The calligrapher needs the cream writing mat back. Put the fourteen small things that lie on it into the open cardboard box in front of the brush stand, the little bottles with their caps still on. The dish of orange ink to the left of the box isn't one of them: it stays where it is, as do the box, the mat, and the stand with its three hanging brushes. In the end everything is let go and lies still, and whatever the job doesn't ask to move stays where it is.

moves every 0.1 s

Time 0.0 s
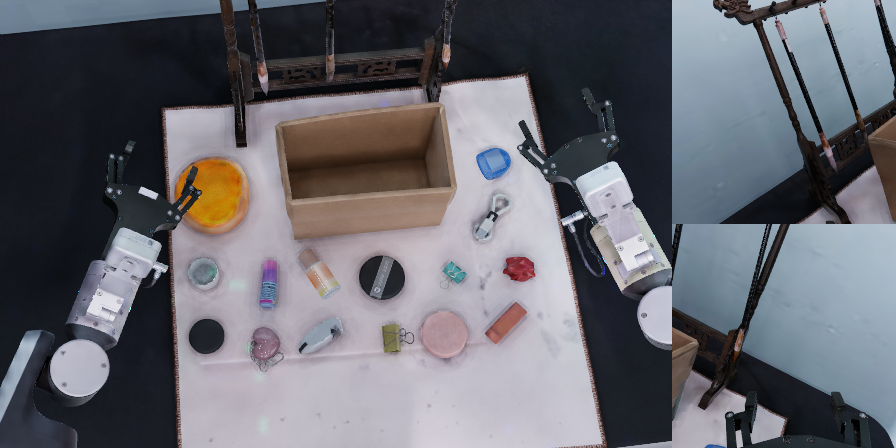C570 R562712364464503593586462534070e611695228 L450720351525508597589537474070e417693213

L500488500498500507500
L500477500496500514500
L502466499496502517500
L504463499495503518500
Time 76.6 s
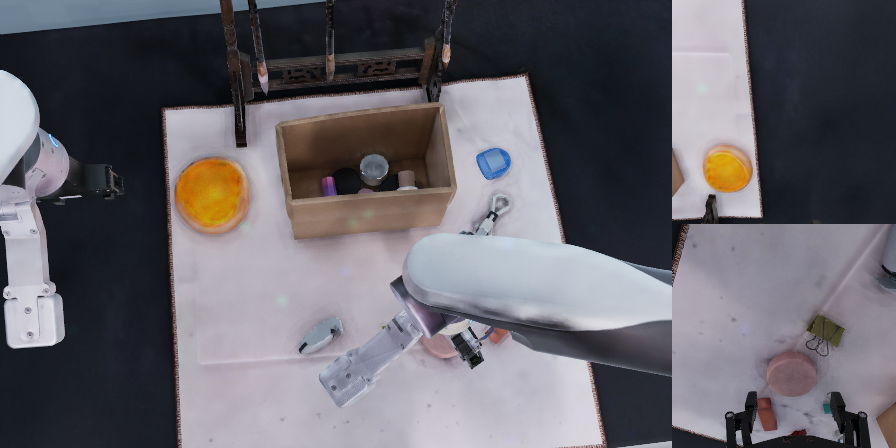C570 R533738305512599509442499582070e596645278 L435702332498597522401500489044e403623248

R500514499e492494504
R500512499e491490504
R502507504
R501507502
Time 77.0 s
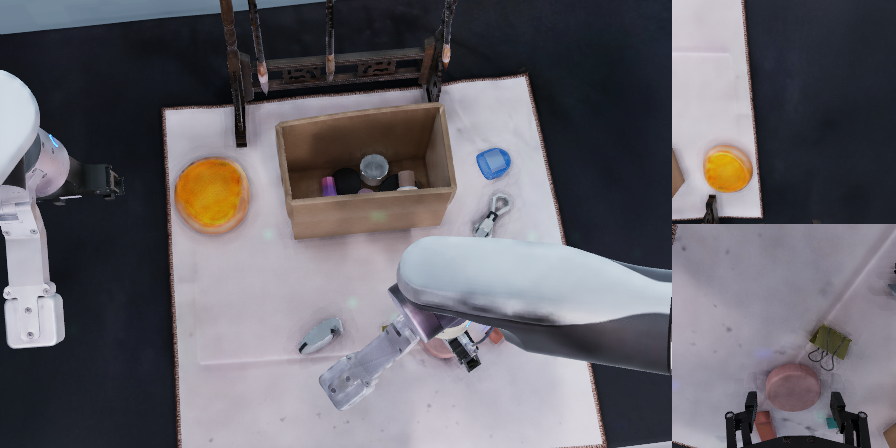C570 R533743305512599509442500582070e593644279 L435702332498597522401500489044e403623248

R501508500
R501510499
R501510499e494497502
R500508498e494495503
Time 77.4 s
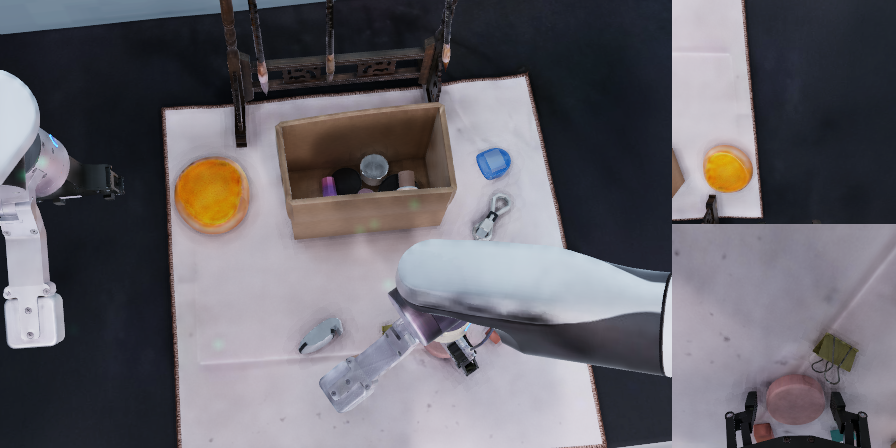C570 R532746305511599508443500582070e592644279 L435702332498597522401500489044e403623248

R501502501
hold
hold
hold
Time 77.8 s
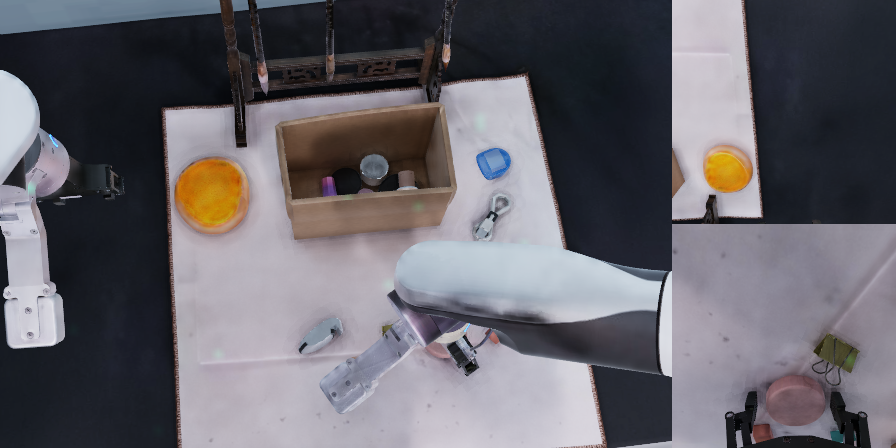C570 R533747305512599508442500582070e592644279 L435702332498597522401500489044e403623248

R500499501499500500460
R500499501499500500460
R500499501500500500460
R500500500500500500460
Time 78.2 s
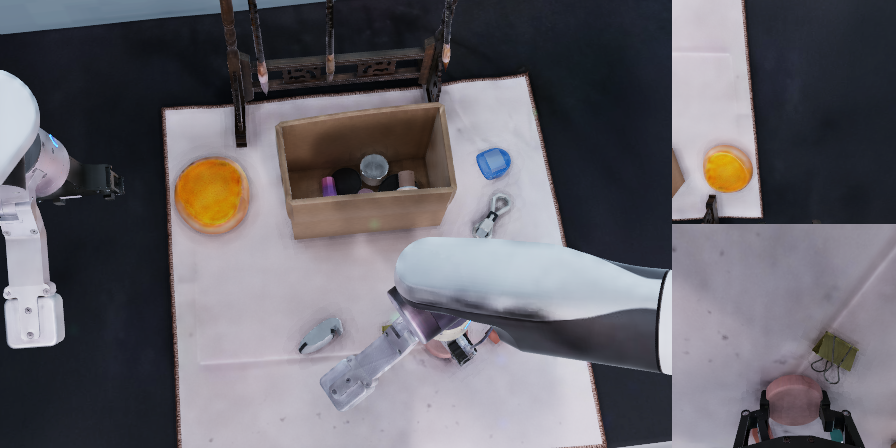C570 R533746305512599508442500582045e592643280 L435702332498597522401500489044e403623248

R500500500500500500460
R500500500500500500460
hold
R500486500500499500490
R500472500500498501490
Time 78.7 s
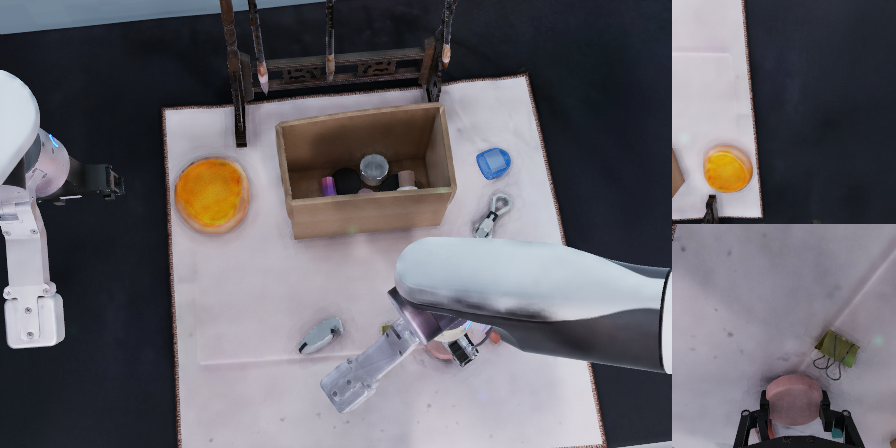C570 R533743305512599507442501581045e592641279 L435702332498597522401500489044e403623248

R496455507501492504490
R493447511501487506490
R487446523502485507490e506463496
R482451531502485507490e497466498
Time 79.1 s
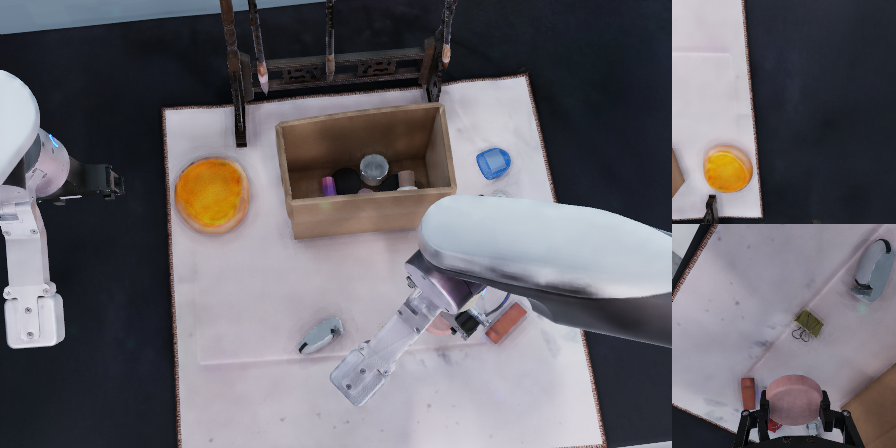C570 R528724310502600508427496569045e596630278 L435702332498597522401500489044e403623248

R478456539503485506490
R476460540503485506490
R476470536503487506490
R479479532502489504490e480489504
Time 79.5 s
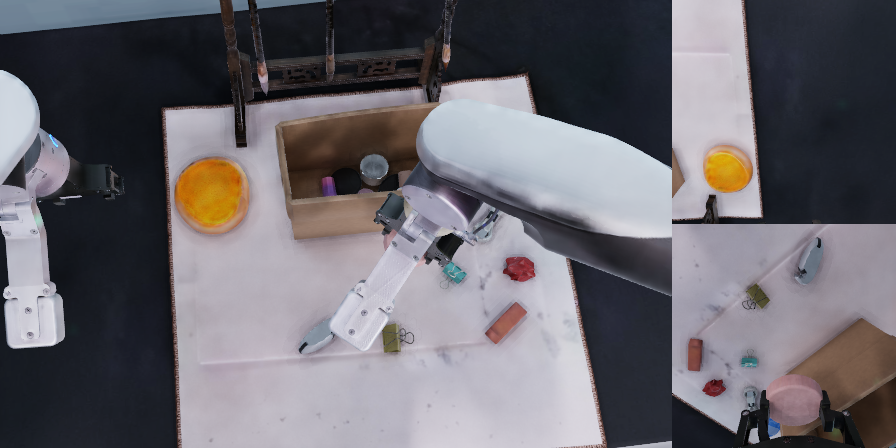C570 R520711323492599511417488554045e592624279 L435702332498597522401500489044e403623248

R480485529502490504490e477490504
R488489520502494502490
R488494520502494502490
R483496526502492503490
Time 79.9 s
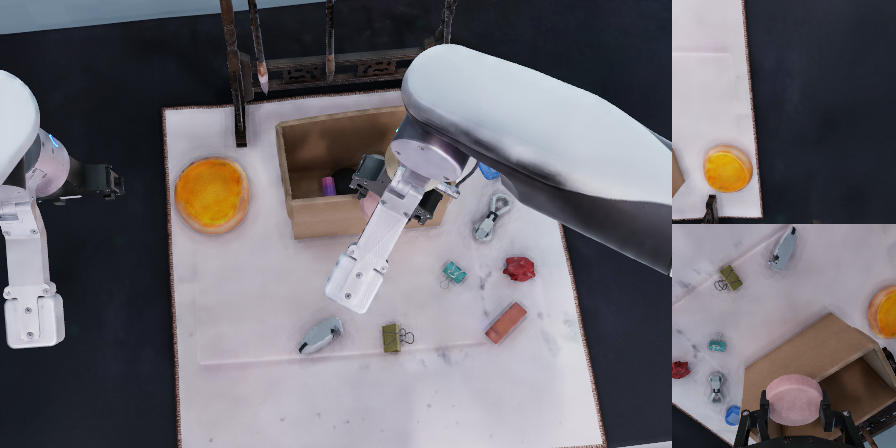C570 R512706333486598512411482541045e584622280 L435702332498597522401500489044e403623248

R479497530502491504490
R485499519501494502490e480501503
R485505519502494502490e479505503
R484508525503491503490
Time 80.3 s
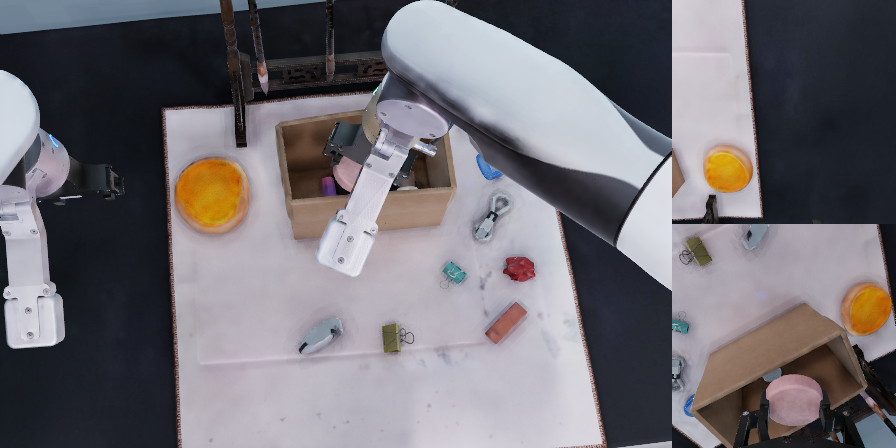C570 R505706343480597513407477530045e574625281 L435702332498597522401500489044e403623248

R482511526502491504490
R485520520502492503490
R487528515503492503490
R493537507503491503490
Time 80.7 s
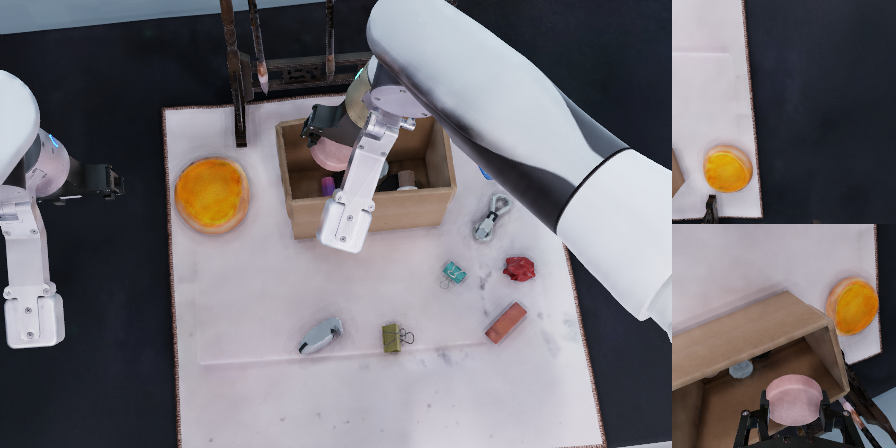C570 R499713351473595515406471517045e566633282 L435702332498597522401500489044e403623248

R498540501503491503490
R501539498502491503490
R502526497500495502490
R502522498
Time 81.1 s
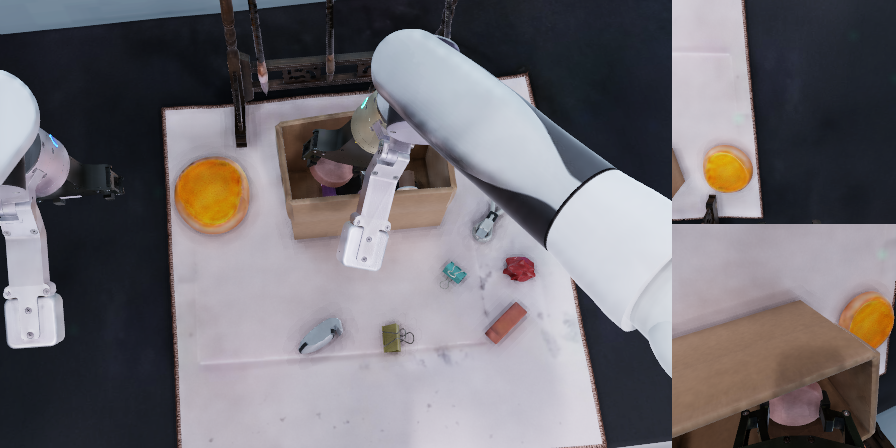C570 R499725351468594514406467507045e565640282 L435702332498597522401500489044e403623248

R500520499
R501522498e497518499
R500518498e498516498
R498514497
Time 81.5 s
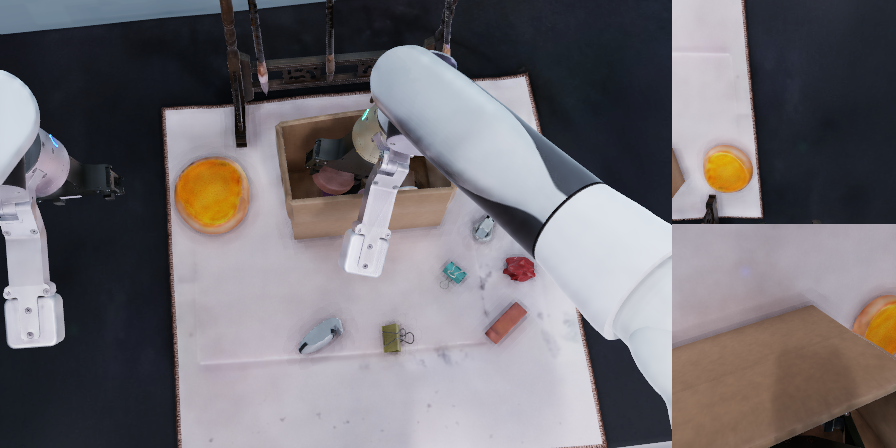C570 R499732352469594514406467507045e564645281 L435702332498597522401500489044e403623248

R498511497
R499509498
R500510498
R500510499
